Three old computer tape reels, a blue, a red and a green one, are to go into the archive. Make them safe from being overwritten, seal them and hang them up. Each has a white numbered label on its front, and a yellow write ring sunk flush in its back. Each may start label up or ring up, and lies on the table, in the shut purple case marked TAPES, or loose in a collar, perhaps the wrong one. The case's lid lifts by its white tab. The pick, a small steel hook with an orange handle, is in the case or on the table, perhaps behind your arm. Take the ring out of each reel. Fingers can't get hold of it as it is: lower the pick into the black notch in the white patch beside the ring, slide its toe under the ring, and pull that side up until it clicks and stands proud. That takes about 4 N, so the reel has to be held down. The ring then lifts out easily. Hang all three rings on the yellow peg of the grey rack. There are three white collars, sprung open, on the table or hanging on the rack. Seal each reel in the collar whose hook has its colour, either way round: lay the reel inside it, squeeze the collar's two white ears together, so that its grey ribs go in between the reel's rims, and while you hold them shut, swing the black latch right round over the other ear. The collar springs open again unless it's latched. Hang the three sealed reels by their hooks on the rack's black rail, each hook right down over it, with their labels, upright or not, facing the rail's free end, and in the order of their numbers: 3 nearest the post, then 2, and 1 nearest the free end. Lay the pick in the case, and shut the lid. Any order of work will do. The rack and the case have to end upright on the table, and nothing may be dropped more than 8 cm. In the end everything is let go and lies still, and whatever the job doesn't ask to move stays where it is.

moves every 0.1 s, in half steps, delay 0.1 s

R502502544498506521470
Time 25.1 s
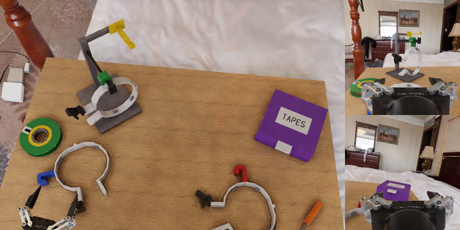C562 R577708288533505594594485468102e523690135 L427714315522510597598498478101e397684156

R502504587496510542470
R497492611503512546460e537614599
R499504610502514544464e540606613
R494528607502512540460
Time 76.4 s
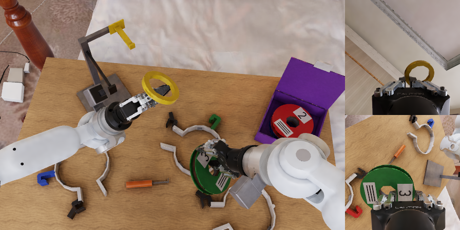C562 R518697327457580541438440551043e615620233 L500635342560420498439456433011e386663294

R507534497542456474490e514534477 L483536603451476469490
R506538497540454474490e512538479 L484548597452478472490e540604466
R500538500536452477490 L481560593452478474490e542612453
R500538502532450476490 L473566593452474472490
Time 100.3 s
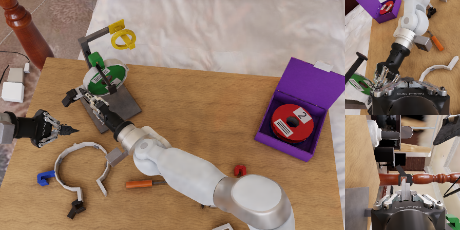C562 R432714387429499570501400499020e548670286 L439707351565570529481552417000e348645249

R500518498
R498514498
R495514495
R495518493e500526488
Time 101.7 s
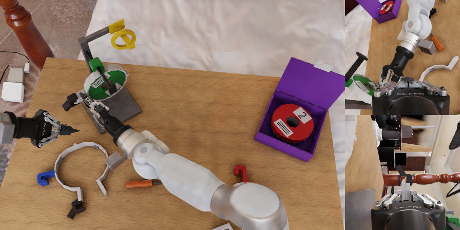C562 R432719386429499571501400499020e547677283 L439707351565570529481552417000e348645249

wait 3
R500500500500500500519
R500500500500500500519
R500500500500500500517
R500502500498500500506
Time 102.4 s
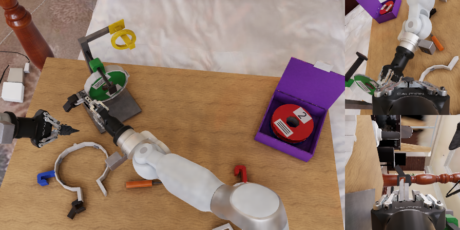C562 R432719386429498571501400499035e547677283 L439707351565570529481552417000e348645249

hold
hold
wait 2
L526522477487496496514
L551542456474490493510
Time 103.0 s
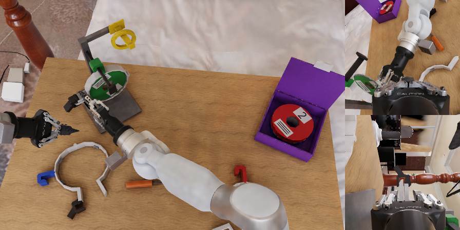C562 R432719386429499571502400500038e547677283 L439707351566570529483551416001e348646250

R519500480 L564556441470490491516
R538500462 L564556441472490491509
R552502450498500500500e579510475 L562556441470490491516
R552502443494500501500e583512468 L562556441470492493511
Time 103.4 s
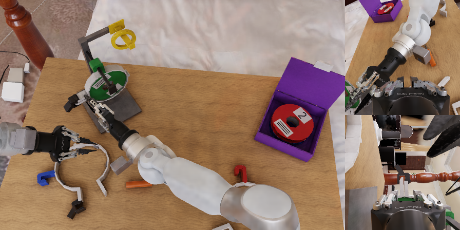C562 R437719382430499571501400500038e554676281 L451717341568570520493533406018e349647253

R562504450469504510500 L563556443471490495514
R567502457448504516500 L562556441471490495508
R581490464442506517507 L562556439471490495506
R594488472444510515507 L562556441469490496500
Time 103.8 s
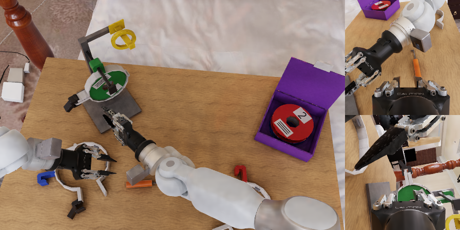C562 R451722373432514572508404527039e573675274 L463728330570571511502513401033e352651258

R604490478451512511508e590482446 L538534462481496497500e511530514
R605492482455514509505e579486444 L512512486e504518499
R609496485457516508505
R609496485461516507500
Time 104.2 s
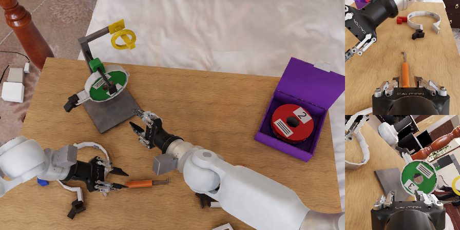C562 R470721370436533569518419556046e589671266 L470734324571570504505502400035e354655261

R613494493464518505500
R613496493466518502500
R613496493468518502500e542484453
R613496495470518502500e536490454
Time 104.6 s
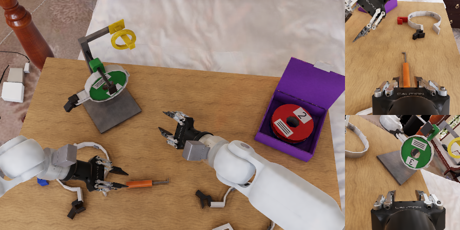C562 R496722366443552563530442575049e601664256 L470733324571570505505502400035e354655260

R613500495468520504506
R615504494470522502506
R620500500471524499506
R618498500471524499500
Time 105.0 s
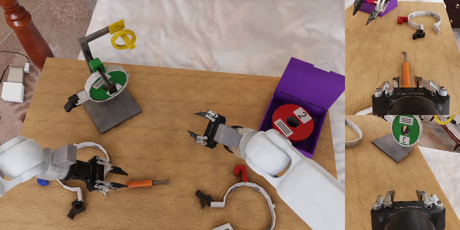C562 R518723364450566557542461582054e608660248 L469733324571570505505502400035e354655260

R620500500474524501500
R622500499476526501500
R622502497475526499500
R618500498475526499500
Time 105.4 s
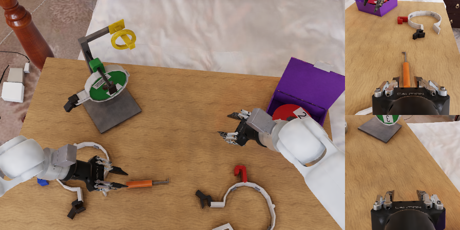C562 R541723363459576550556478580056e611655244 L469733324571570505505502400035e354655260

R620500498475528499500
R624502497475530499500
R623502495477530498500
R621502493477532498500
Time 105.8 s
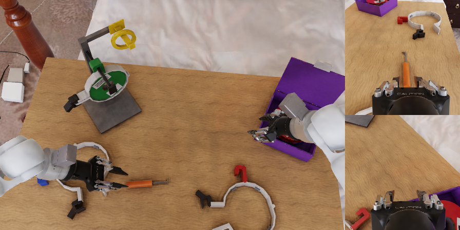C562 R564724361468585542571492570056e612649243 L469733324571570505505502400035e354655260

R627502492477534496500e494388522
R633504491476534492500
R587500498486520492500
R537498501497506494500
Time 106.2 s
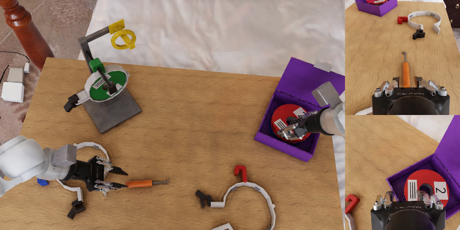C562 R586724360476591534584502554056e611633246 L469733324571570505505502400035e354655260

R504502499
hold
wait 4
R495520507 L515516501
R492536514 L525528501
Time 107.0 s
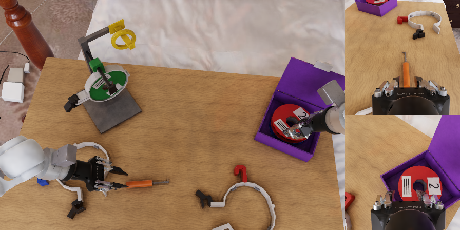C562 R588725360478591534585501553056e611631247 L470734325571570505505502400035e354656261

R492544512 L528532499
R498528509e487492519 L514522499
R497520507e487484519 L510518500
R503518507 L511516502
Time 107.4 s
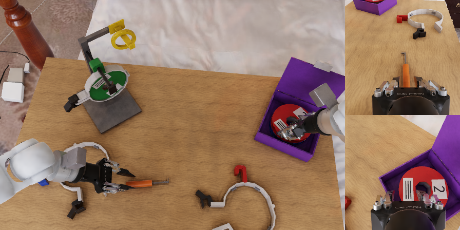C562 R586732362477591534585501553056e609632251 L474738325571570505505502400035e356658264

R501518508 L514516499
R501514504 L508510500
R498514502e488484514 L506510499
R499514504e487480517 L506512501
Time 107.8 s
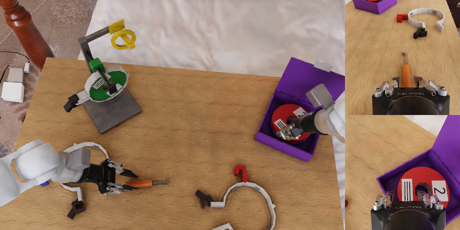C562 R586734363478591534585501553056e607632253 L476740325571570505505502400035e357660265

R503512506 L508514499
R503512506 L508512500
R501510504 L506510501
R500508500500502500460e493490507 L502506500500500500465
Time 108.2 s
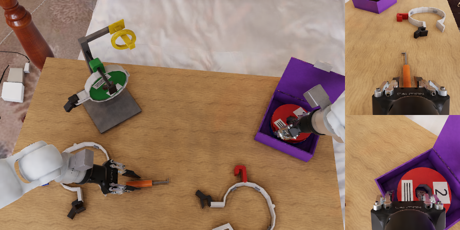C562 R585737365478591534585501553056e605630256 L478741325571570505505502400035e358661266

R502502500500502500460e493488507 L498506500500500500465
R504500497500500498460 L500504500500500500476
R500502498500500500460 L500504500500500500484
R500500498500500500460 L498504500500500500484
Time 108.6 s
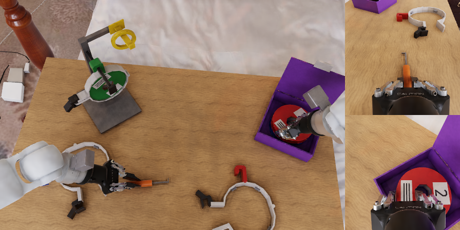C562 R586737365478591535585500552044e604628257 L478742325571570505505502400017e358661266

R500500500500500500460 L498502500500500500484
hold
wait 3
R500470500 L498464500
R500438500 L500426500502502500490
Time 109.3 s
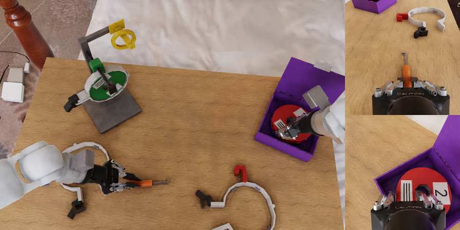C562 R585737364478592534585501552044e604628256 L478742325571570505505502400017e358660266

R501412506503502504490 L505410503525514493490
R501408506 L507416505546524487490
R487414498508514523490e520466455 L502432500551528488490
R472416493516526542490e538484430 L502434500555528490490
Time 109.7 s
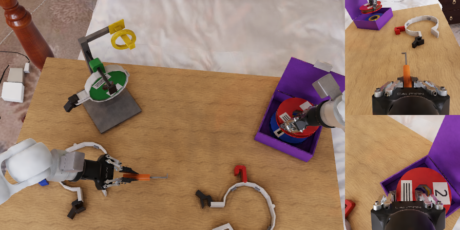C562 R584722364475590535586505550044e607622251 L477727325575566511494523403017e354655261

R468432473518528550490 L502434502557526489490
R449440465519522555490 L500432502555524490490
R430440462519516559490 L498428502557520491490
R427446457520512561490 L499424504558518493490
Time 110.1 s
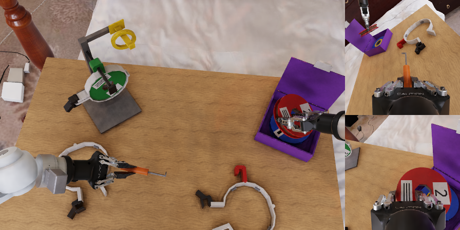C562 R576707359452570552587533536044e615624234 L477715327582553522481561423017e350651253

R426450453520508561490 L500424500558518495490
R426452451520504561490 L501420504560516497490
R424452451520502561490 L499420504561514499490
R423456449520500561490 L499418504561512499490
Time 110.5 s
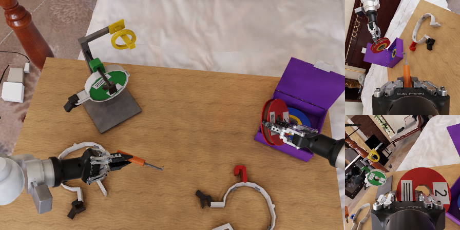C562 R562696350431534564567563539044e620632220 L475700328586539533475588460017e347646245

R421456446518496562490 L497418505559510501490
R418456444516492562490 L496418503560508503490
R416454443514490561490e497548519 L497414505562506505490
R410454442511488559490e493554528 L497414507562504505490
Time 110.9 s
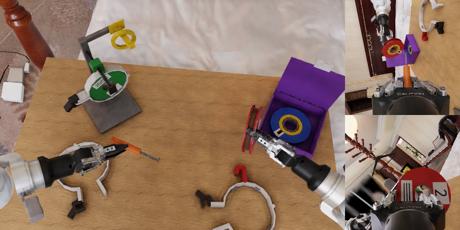C562 R546685340423491564533580550043e621639219 L474685329588524541472596504017e345642239

R412450441510486555490 L499416506562500507490
R408450442508482551490 L497418507563498508490
R412448443505482548490 L514434499552500508490
R412448443503480546490 L526452499544498508490
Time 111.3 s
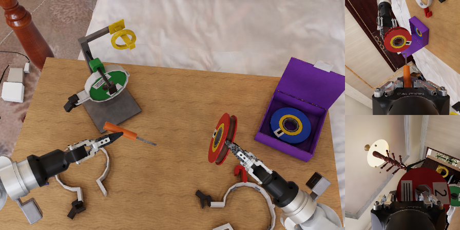C562 R529675328427458554495582557043e619649226 L473671332586510549466583544017e345640235

R414444443500478543490e481558528 L543484492525500503490
R412442443500476541490e478564523 L551510488506502499490
R451462465501486524490 L533514490
R481486487500494508490 L513500493
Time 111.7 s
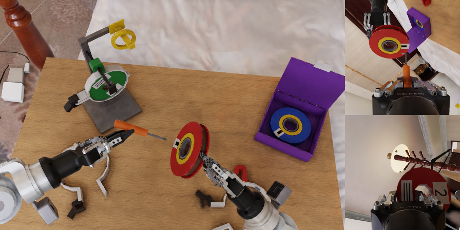C562 R513665318435438544464576554043e615659233 L480669331586504551463574556017e346643239

L502496500
L502496500
L502496500
L502494498
L502496500
L502496500
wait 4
L505500495503498504490
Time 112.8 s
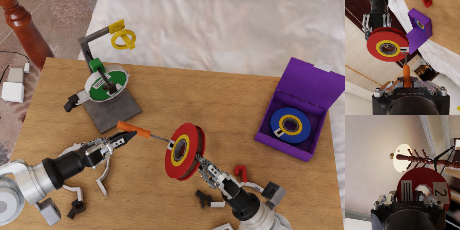C562 R511664317436437543462575554043e615660233 L481669331586504550464574556017e346643240

L508500490503498506490
L510496488
L503496495
hold
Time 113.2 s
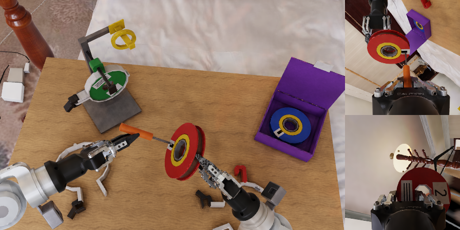C562 R511664317436437543462575554043e615660233 L482669329586505551462573556017e346643240

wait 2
L498498500501500504490
L496498499501500506490
L498498498
hold
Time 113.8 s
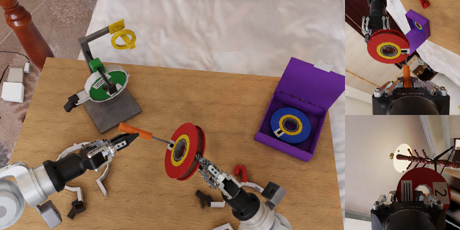C562 R511664317436437543462575554043e615660233 L482668329586507551460572557017e346643240

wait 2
L502502500502500498490
L502502502503498495490
L502506500
L502504500
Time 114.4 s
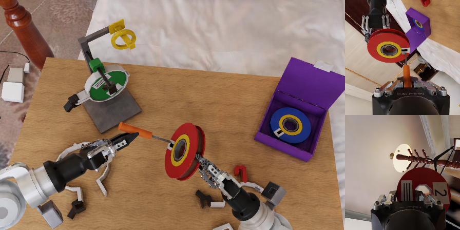C562 R511664317436437543462575554043e615660233 L482668329585505552461571558017e346643240

hold
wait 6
L498502498498504502490
L495504497495508505490
L494498503
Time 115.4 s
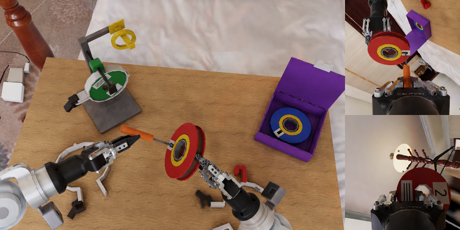C562 R511664317436437543462575554043e615660233 L483669328587506550462572557017e346643240

L495494505
L498496502
hold
L498498502
L498498502
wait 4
L501498504
L503496506
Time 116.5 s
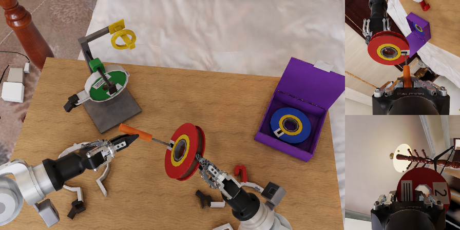C562 R511664317436437543462575554043e615660233 L482669329587508549461572557017e346643240

L503498504
hold
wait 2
L502500500504498499490
L504502499507498497490
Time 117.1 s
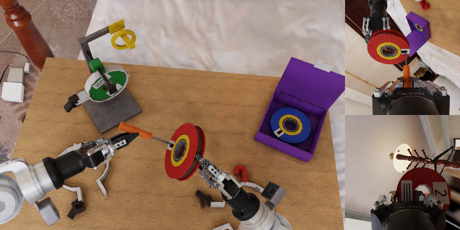C562 R511664317436437543462575554043e615660233 L482668330587507549461572558017e346643240

L506506497
L504504497
hold
hold
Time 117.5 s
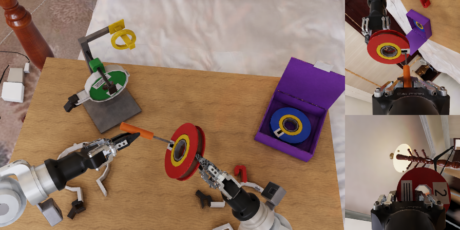C562 R511664317436437543462575554043e615660233 L483669330587505550462571559017e346644241

L502502498498496500490
L505506495498494500490
L511506492
L511508494
L509508496
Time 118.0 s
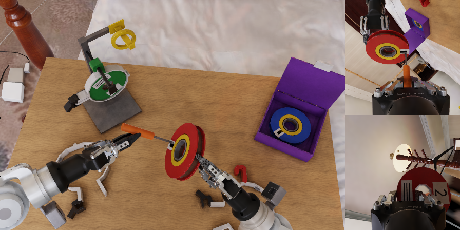C562 R512664317436437544462575554043e615660233 L483669330585505552460571558017e346644242

L511508496
L500500500
R497498496 L500500500500500500490
R495498497
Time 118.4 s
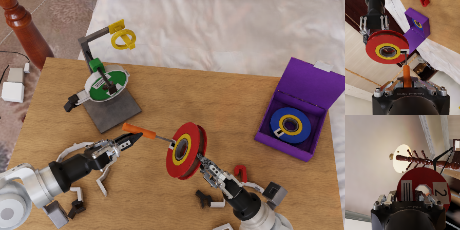C562 R512664317436437544463576554043e615660233 L484670330585505553460571558017e346645243

hold
L504500497
L499498496
L493496497
L496496499
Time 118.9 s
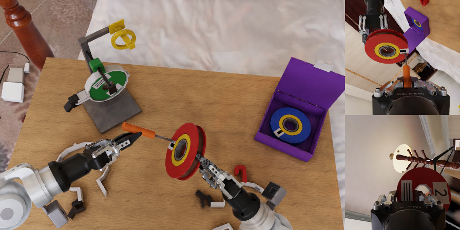C562 R512664317436437544462576554043e615660233 L483669330585505553460571558017e346644242

hold
hold
hold
L497496494
L494496489500504498490
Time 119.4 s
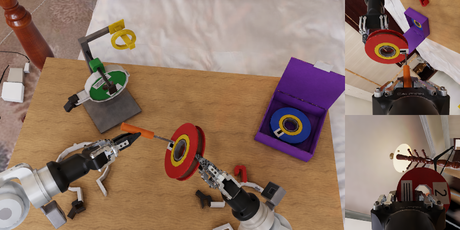C562 R511664317436437543462575554043e615660233 L483669330585505553460571558017e346644241

L494496491
L494500501
L497502505
L498502502
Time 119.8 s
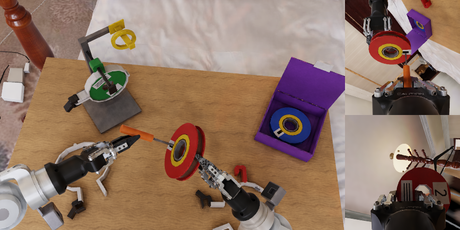C562 R511664317436437543462575554043e615660233 L483668328586504551462572558017e346643240

L496502503
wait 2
L496502503497504505490
L495502505493508507490
L494496509497504505490
L495494507
hold
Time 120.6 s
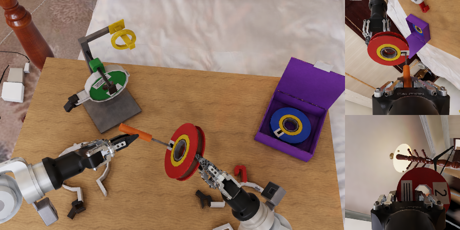C562 R511664317436437543462575553043e615660233 L482669329587509548461572557017e346643240

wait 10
L506500501
L510500500
L512502498
L510502498
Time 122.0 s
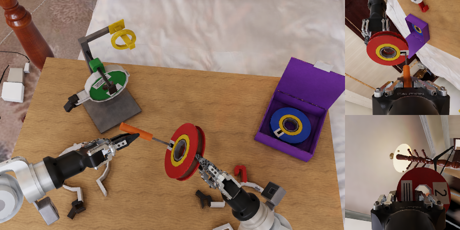C562 R511664317436437543462575553043e615660233 L482669330587509548461572557017e346643241

L510506498
L511506496
L511508496
L511508496
